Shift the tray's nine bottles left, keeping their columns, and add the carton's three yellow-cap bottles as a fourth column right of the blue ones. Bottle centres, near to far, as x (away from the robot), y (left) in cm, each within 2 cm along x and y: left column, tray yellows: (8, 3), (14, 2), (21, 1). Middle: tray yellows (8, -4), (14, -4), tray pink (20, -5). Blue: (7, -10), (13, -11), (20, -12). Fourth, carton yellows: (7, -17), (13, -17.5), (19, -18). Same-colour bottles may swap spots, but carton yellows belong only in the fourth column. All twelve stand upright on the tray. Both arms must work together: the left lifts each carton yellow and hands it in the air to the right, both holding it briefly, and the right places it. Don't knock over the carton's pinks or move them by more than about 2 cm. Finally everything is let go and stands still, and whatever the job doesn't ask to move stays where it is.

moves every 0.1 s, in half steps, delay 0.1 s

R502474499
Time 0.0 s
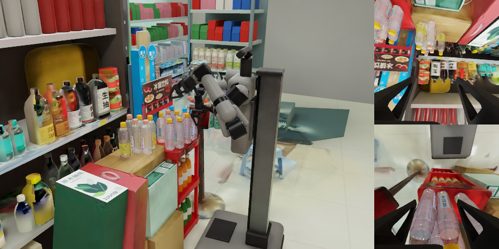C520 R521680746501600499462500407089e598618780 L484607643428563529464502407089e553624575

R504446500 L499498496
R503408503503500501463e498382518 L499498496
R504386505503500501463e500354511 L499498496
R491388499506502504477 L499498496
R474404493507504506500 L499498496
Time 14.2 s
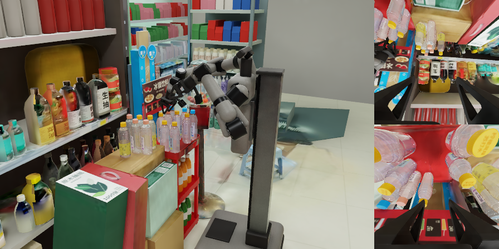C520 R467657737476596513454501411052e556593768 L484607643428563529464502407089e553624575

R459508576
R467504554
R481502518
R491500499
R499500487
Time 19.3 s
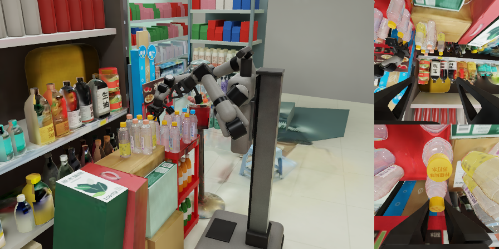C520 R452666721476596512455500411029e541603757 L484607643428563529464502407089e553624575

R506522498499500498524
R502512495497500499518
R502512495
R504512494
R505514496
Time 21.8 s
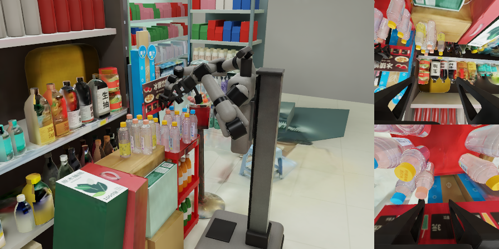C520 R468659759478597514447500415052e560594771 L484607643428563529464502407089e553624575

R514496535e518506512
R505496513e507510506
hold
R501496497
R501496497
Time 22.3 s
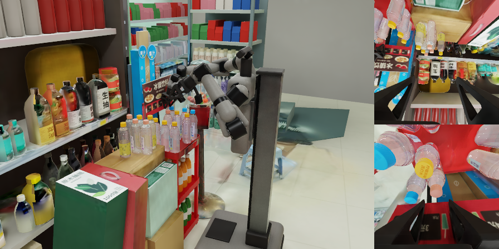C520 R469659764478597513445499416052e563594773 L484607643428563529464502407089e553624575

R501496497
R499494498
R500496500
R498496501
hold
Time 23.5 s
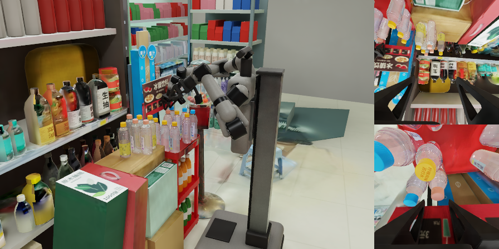C520 R469665764478596515447501415048e563597773 L484607643428563529464502407089e553624575

R499530498497500499471
R501516497497502499477
R501508497498502501488
R501506497498500501490
R501508497497500499490
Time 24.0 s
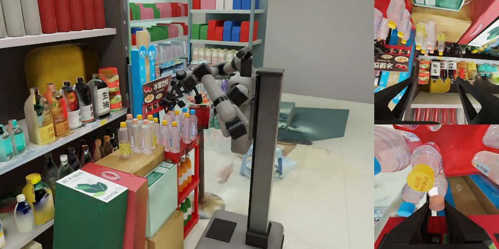C520 R469668765478596515446501416030e562599773 L484607643428563529464502407089e553624575

R503508497497500499490
R497490493
R495474487
R494478490
R493484492
R493486498
R494486500
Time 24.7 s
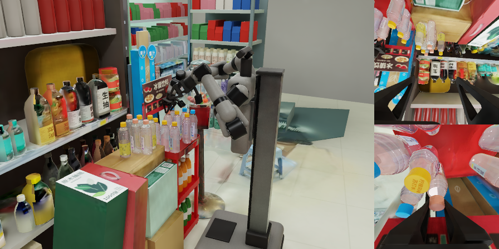C520 R469668763479597513446500416030e562599773 L484607643428563529464502407089e553624575

R494486500
R494486500
R496486500
R496488501
R497492503
R499496503
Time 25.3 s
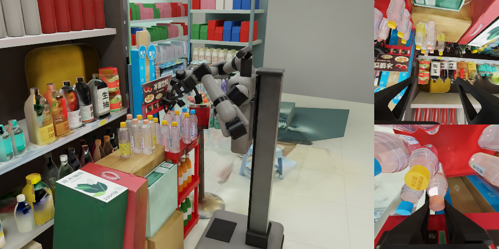C520 R469666763479597514446500416030e561598772 L484607643428563529464502407089e553624575

R498496501
R498496501
R498496501
R488498481
R479498459
R471500426
R469502405
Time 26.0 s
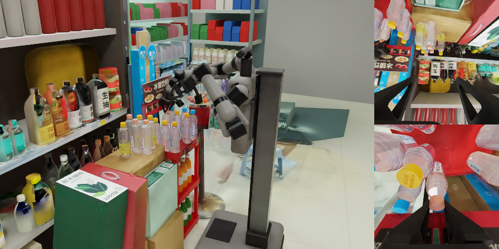C520 R466665757479597515445501417030e558599771 L484607643428563529464502407089e553624575

R473506399
R475504398
R483506423
R487508440
R495516470
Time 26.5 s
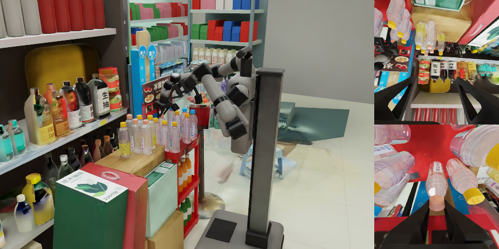C520 R460666738478597514446500416030e551602766 L484607643428563529464502407089e553624575

R500526489
R503524497500500500524
R504520499500500500524
R503514497500500500517
R505514496
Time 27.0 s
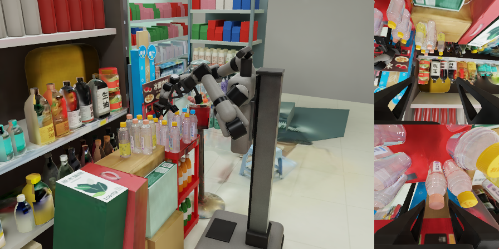C520 R459667737478597514446500416051e550603765 L484607643428563529464502407089e553624575

R505514496
R507514495
R505512496
R505510496
R502506499
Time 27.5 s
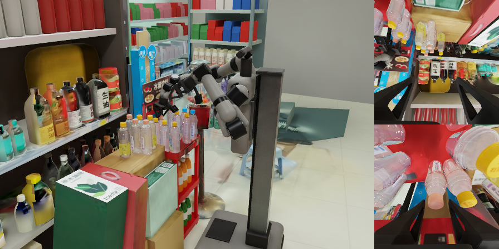C520 R459667736478596514446500416051e550603766 L484607643428563529464502407089e553624575

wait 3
R502474499
R502446499
R514438514
R521434532
R553464563502504499500
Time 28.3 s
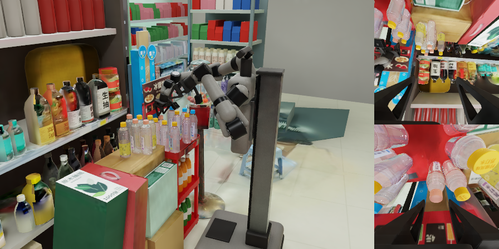C520 R462659737478597513446499416051e555599768 L484607643428563529464502407089e553624575

R576490584502508499500
R587502595502508499500
R590508593501508497500
R573504572499506498500
R559504556
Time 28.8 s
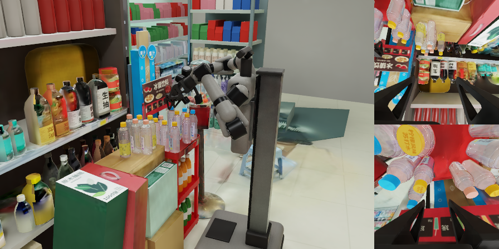C520 R480658758478596516441500419051e571591775 L484607643428563529464502407089e553624575

R532504526
R514502508
R502502495
R502502495
R502502495
R502500495
R502500495
hold
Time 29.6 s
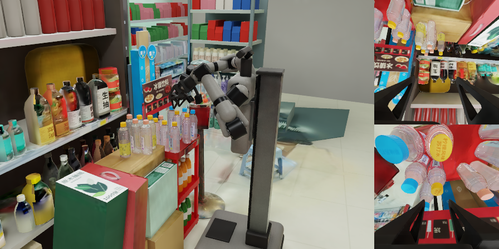C520 R484658761478596516441500419051e577590777 L484607643428563529464502407089e553624575

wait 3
R502524499
R502550499
R503560497500502500490
R501552497500502500490
R496522501501502502471
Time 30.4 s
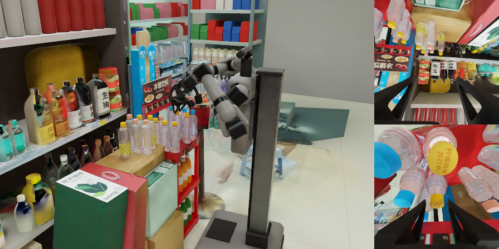C520 R485668760479597515442500419041e576592777 L484607643428563529464502407089e553624575

R496506501501502502478
R495500504501502502489
R495500504500502500489
R495498504500502500489
R492482497
R489466494
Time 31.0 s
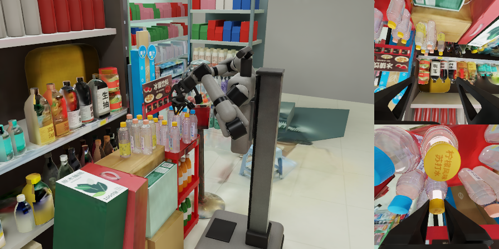C520 R485669760479597515441500419030e576594777 L484607643428563529464502407089e553624575

R493474492
R489478500
R491484506
R493484505
R493484505
R491484506
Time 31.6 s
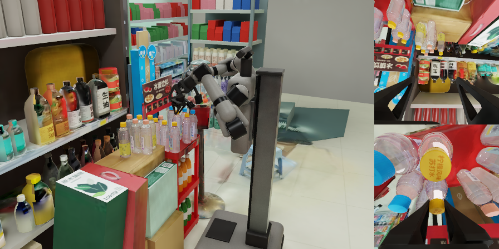C520 R485668758481597515441501419030e575593777 L484607643428563529464502407089e553624575

R493486505
R494490502
R496494501
hold
hold
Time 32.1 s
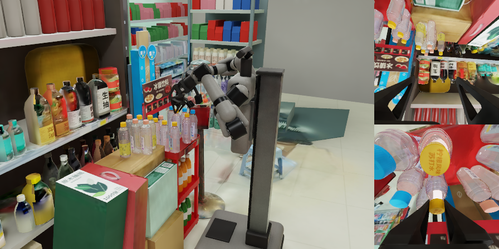C520 R484666759480597515441500419030e575593776 L484607643428563529464502407089e553624575

R495498481
R492500462
R488500432
R490504409
R488504404
R485502407
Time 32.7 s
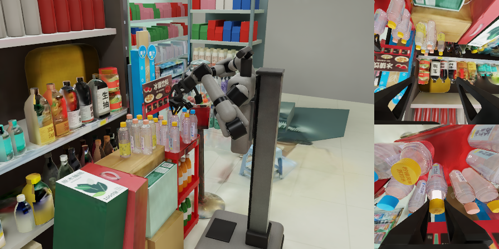C520 R481666744480597516440501420030e569595775 L484607643428563529464502407089e553624575

R479504418
R473506420
R475508441
R479512459
R492524486
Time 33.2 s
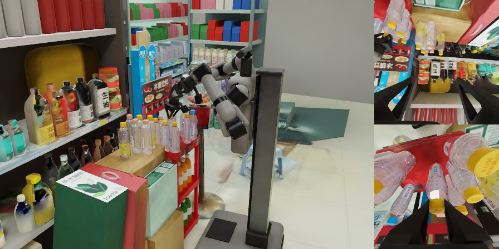C520 R475665728479597514441499419030e561600771 L484607643428563529464502407089e553624575

R499532498
R506528500500500500523
R504518499500500500523
R503512497498498501518
R505512496
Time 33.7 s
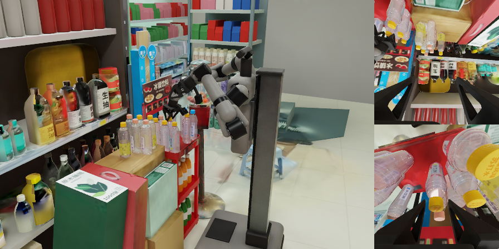C520 R474668728479597515441500419051e559601771 L484607643428563529464502407089e553624575

R506512498
R506512498
R506510498
R504506499
R504504499
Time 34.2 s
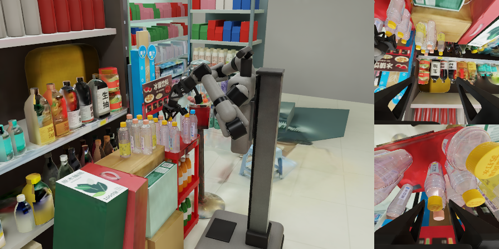C520 R474668728478596515441499419052e559601771 L484607643428563529464502407089e553624575

R504504499
R502504499
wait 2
R502474499
R500446500
R514436509
R516430524503500503500
R553464548504492499500
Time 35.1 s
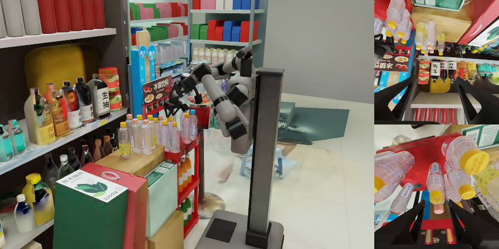C520 R477659728478597514442499418052e564596772 L484607643428563529464502407089e553624575

R578490566502488499500e587448526
R590500576500488500500
R591502578502486499500
R570498563503490501500
R555500552503494501500
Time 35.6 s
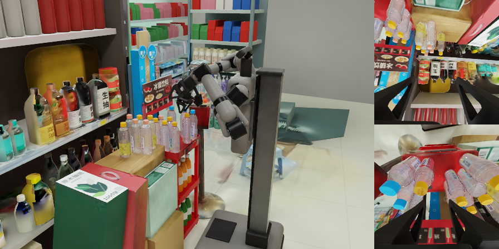C520 R497660744478597511453500412052e582586776 L484607643428563529464502407089e553624575

R527498524
R508496510
R498496501
R497496499
R497496499
R497496499
R497496499
R497496499
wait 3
R498524501
R496550501
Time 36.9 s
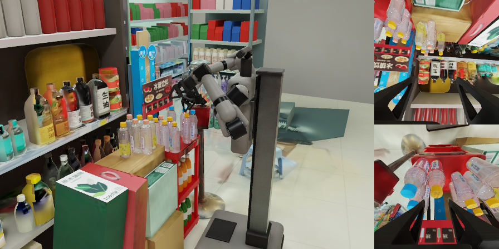C520 R500659747476596512455500411052e588584777 L484607643428563529464502407089e553624575

R499558503499502498490
R505560502499504496490
R502532506500504500471
R501516504500502500477
R501508504499502498488
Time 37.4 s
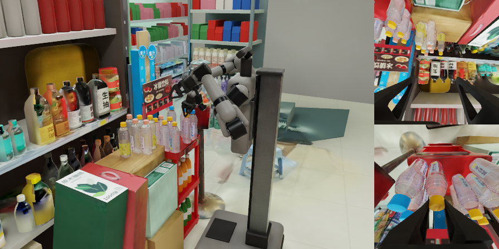C520 R500668746476596512455500411029e586588777 L484607643428563529464502407089e553624575

R502508506499502498490
R502508506499502498490
R502508506499502498490
R497492499
R493474494
R495478493
R493484498
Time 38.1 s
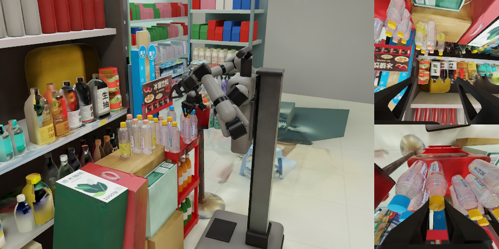C520 R500667745478597511455500411029e585588777 L484607643428563529464502407089e553624575

R492490507
R494490507
R493490505
R493490505
R493490505
R497494503
hold
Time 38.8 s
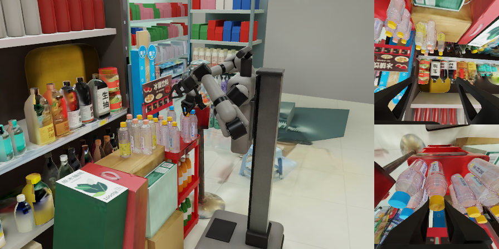C520 R499666746477597512455500411029e584588777 L484607643428563529464502407089e553624575

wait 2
R490500480
R480500460
R472500427
R472502412
R472504406
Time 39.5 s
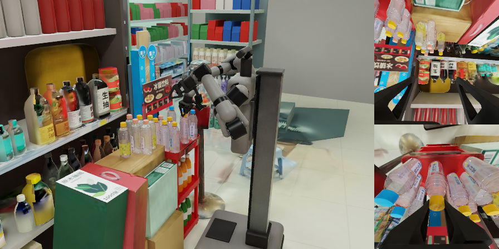C520 R494665736477596513453501412029e578591776 L484607643428563529464502407089e553624575

R472504406
R473508431
R479514452
R491524482
R502530493
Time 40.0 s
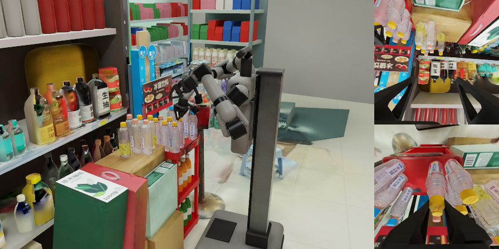C520 R488666721477597512455500411029e567597774 L484607643428563529464502407089e553624575

R504524499500500500524
R503514501500502500524
R501508497498500501517
R503510497
R504510499
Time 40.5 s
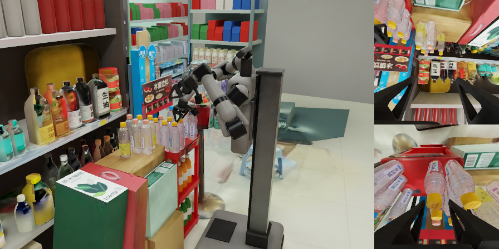C520 R488667721477596512454500411051e566598774 L484607643428563529464502407089e553624575

R504510499
R504508499
R502504499
R502504499
R502504499
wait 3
R502474499
R500444500
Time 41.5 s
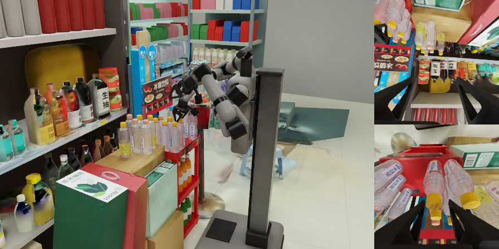C520 R488668721477597512455500411051e568597774 L484607643428563529464502407089e553624575

R508436516500502500500
R509436535
R536472570502516499500
R548490591502526499500
R554498605502536499500
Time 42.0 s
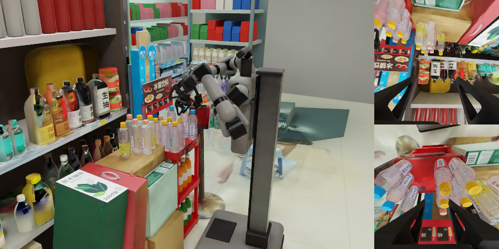C520 R494658732477596514447500415051e577589775 L484607643428563529464502407089e553624575

R559502608499542498500
R560504603499540498500
R559504601500538500500
R548502578500526500500
R539502560499518498500
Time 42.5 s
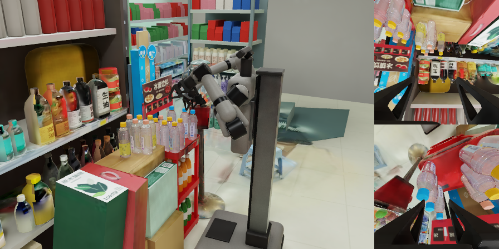C520 R508659757483596521424501435051e595580775 L484607643428563529464502407089e553624575

R518500529497508499500
R509500512
hold
hold
hold
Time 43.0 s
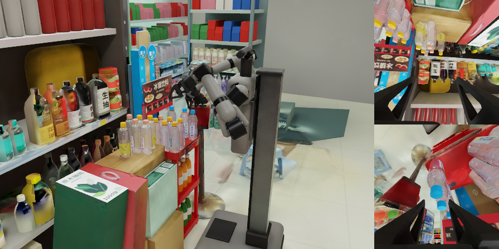C520 R510659761484596521422500438051e599578775 L484607643428563529464502407089e553624575

R501520497
R502542499
R502548499500500500490
R502546499500500500490
R498522501501500502471
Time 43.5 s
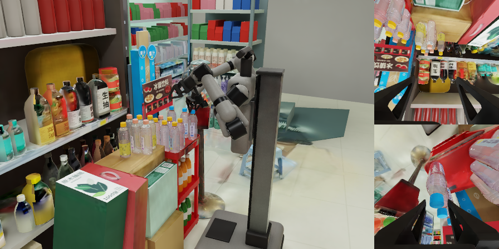C520 R510666760483597520422500437040e598580775 L484607643428563529464502407089e553624575

R499510503500502500478
R499502503502502499489
R499502503502502499490
R499502503500500500490
R496486495
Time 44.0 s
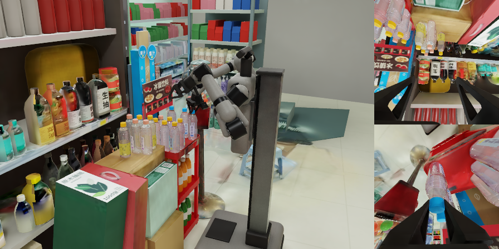C520 R510667760484597520422499437030e597581776 L484607643428563529464502407089e553624575

R492470490
R493472492
R490478497
R490482497
R492484497
R492484497
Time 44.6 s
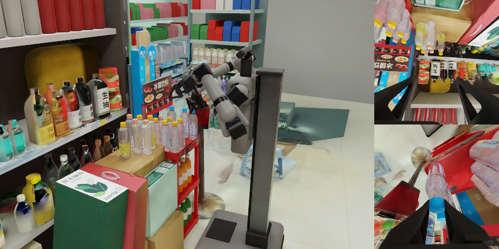C520 R510666759485597519421500438030e597581775 L484607643428563529464502407089e553624575

R493488498
R496494501
hold
hold
R488498481
R478500461
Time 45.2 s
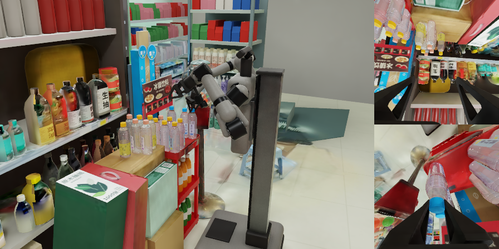C520 R509664759485597520422501438030e595582776 L484607643428563529464502407089e553624575

R461500434
R452500422
R451502418
R455504419
R469510437
